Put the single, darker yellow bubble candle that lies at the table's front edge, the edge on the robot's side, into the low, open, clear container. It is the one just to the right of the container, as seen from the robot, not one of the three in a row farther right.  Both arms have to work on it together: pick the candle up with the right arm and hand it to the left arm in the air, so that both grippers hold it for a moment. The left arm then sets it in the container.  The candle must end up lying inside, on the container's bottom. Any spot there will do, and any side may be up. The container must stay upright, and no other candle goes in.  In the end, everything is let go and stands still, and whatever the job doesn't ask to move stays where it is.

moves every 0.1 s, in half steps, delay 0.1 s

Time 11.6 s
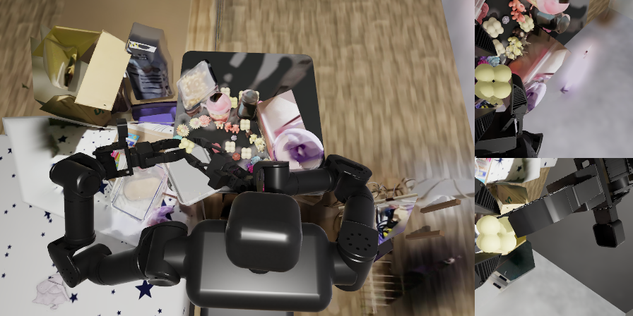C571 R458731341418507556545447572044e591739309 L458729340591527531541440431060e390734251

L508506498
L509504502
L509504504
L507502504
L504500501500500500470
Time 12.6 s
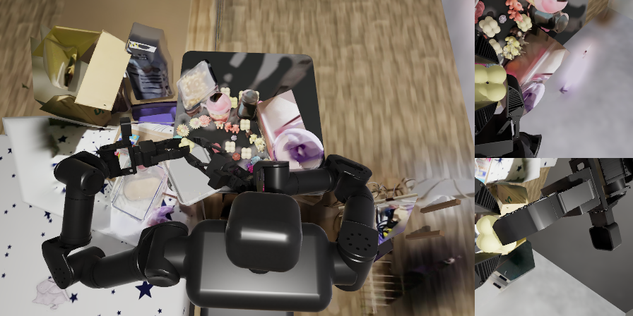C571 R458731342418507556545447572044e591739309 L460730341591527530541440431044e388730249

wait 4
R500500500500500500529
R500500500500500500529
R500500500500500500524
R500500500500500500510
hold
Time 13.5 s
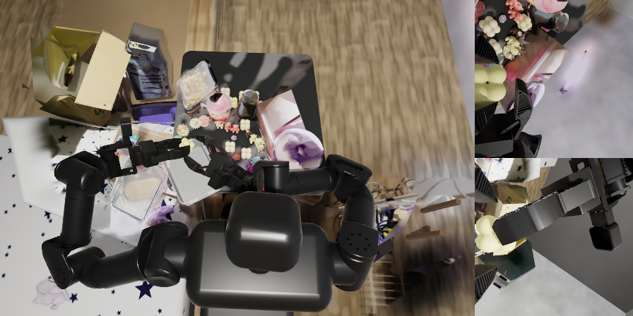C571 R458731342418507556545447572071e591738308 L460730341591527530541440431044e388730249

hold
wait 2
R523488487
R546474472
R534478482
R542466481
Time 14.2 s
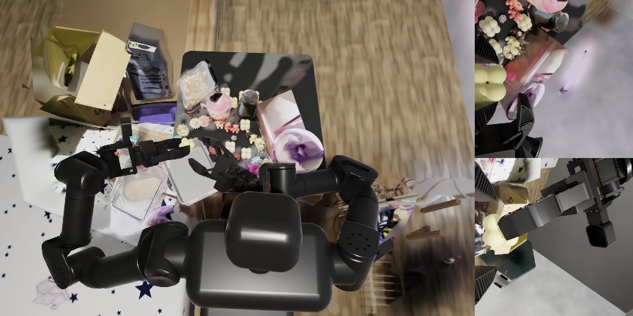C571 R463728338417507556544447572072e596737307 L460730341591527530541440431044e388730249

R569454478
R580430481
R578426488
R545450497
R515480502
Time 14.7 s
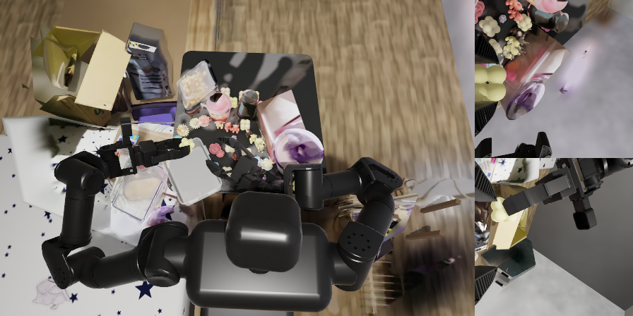C571 R479715334417507556544447572072e607732304 L460730341591527530541440431044e388730249

hold
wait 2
L502512499499502504490e499498502
L510548499497502518490e498496509
L520594496495506533490e496494516
L522628491497510547490e494492523
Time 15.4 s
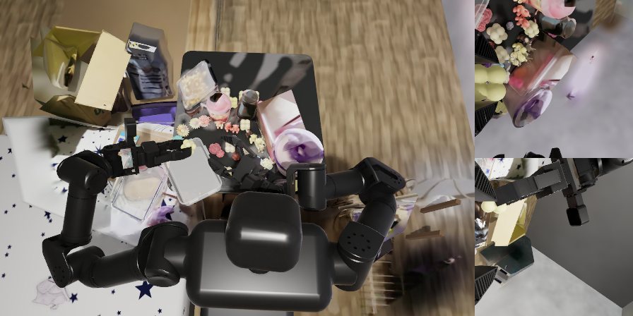C571 R480714334418507556545447572072e609731304 L461737341588536529546443431044e387729250

L516646485500512556490e495488526
L506646479501514560490e493486527
L495636476505516559490e494486529
L486616479510518557490e495486524
L482594480513518550490e496486522
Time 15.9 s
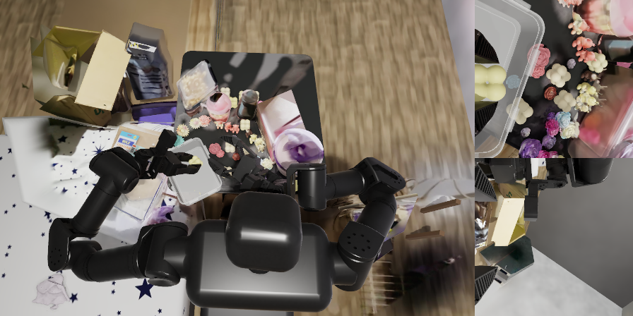C571 R480714334418507556545447572072e609731304 L460773339560576524561475425044e386726256

L483568486514518542490e497486518
L486546489511514530490e498490513
L492524494507508517490e498494509
L497510497502502508490e499498504
hold
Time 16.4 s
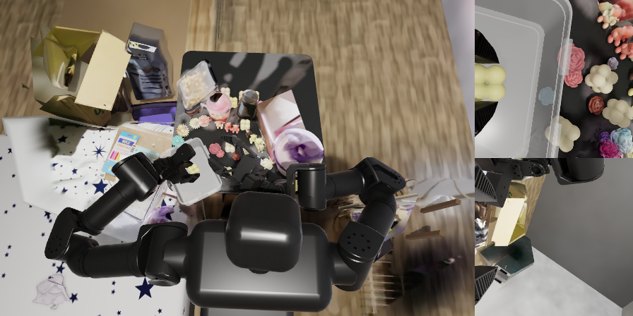C571 R480714334418507556545447572072e609731304 L457787336539588526556500417044e385723260

hold
hold
hold
L499504502
L499506502
L499508502
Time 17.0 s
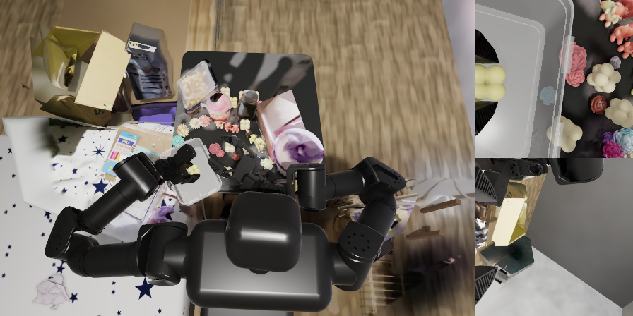C571 R480714334418507556545447572072e609731304 L457787336539589526556500417044e385723260

L499508502
L498510499e496486499
L499512498e496486499
L499512498
L499508498
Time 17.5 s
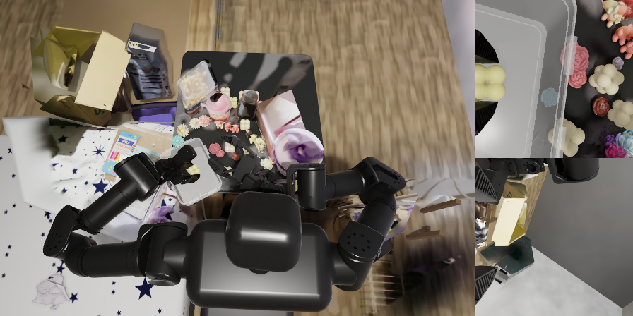C571 R480714334418507556545447572072e609731304 L457789336539588526556500417044e384721260

hold
hold
hold
L498502501500500500521
L498502501500500500521
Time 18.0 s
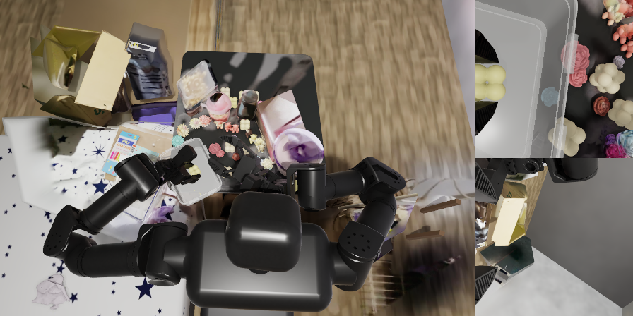C571 R480714334418507556545447572072e609731304 L457790336539588526556500417045e384721260

L500500500500500500516
L500498500500500500506
hold
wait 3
L502466499
L500432500
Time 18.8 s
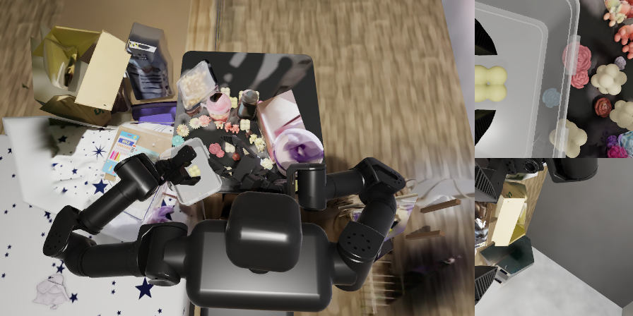C571 R480714334418507556545447572072e609731304 L456789336539589525556500417063e384721259

L498400507509500489500
L495386506515500481500e497498440
L489388499518498476500e508520419
L487388498521498473500
L489436497513498486500
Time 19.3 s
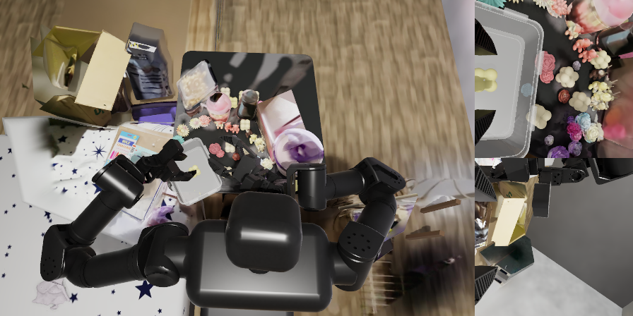C571 R480714334418507556545447572072e609731304 L456763335552579533555499416063e385722251

L494482502
hold
hold
hold
hold
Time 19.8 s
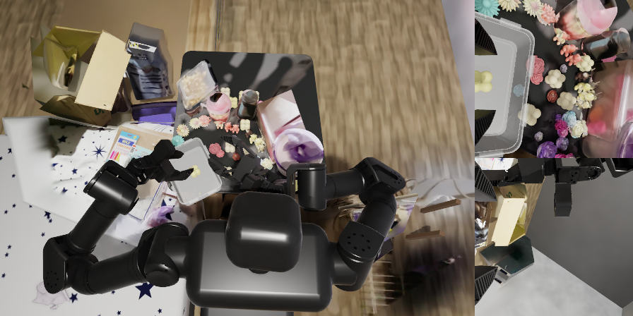C571 R480714334418507556545447572072e609731304 L455758335554576536556500417063e386725245

hold
hold
hold
hold
hold
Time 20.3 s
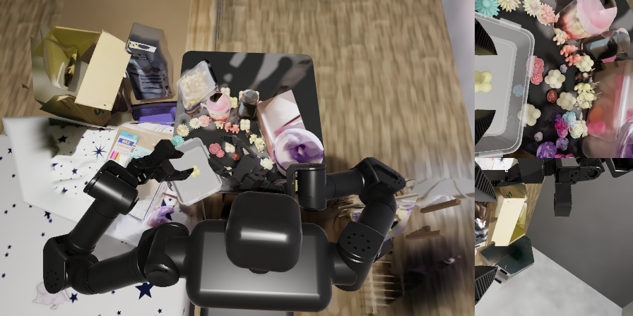C571 R480714334418507556545447572072e609731304 L455758335554576536556500417063e386725245

hold
hold
hold
hold
hold
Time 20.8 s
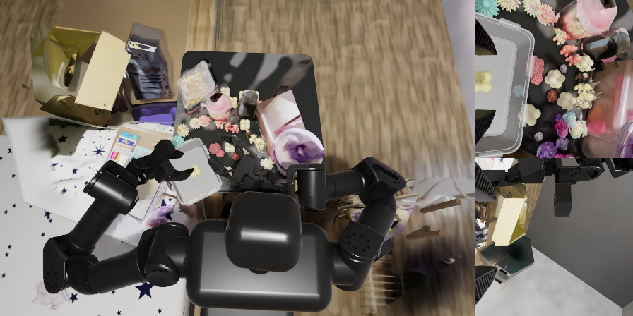C571 R480714334418507556545447572072e609731304 L455758335554576536556500417063e386725245

done
